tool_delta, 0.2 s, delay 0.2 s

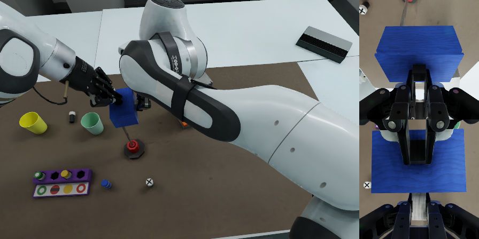R -134 543 377, -33 94 -8, -18 2 98, 19. L -191 489 366, 49 87 8, -18 1 98, 18. Camera 810, 0 86 51, 100 0 0

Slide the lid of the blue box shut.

R503499500500500499481 L500499500499500500523
